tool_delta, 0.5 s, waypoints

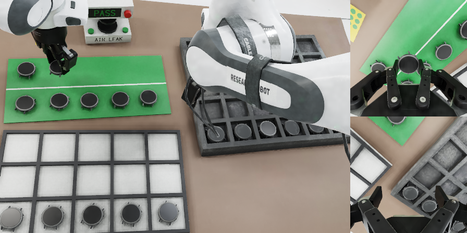R 172 719 501, 0 100 0, 66 0 75, 87. L -180 783 600, 4 100 -1, 76 -3 -65, 45. Camera 858, 13 85 51, 99 -15 0

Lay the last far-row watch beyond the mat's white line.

R500500500500500500501 L522471549504498501460
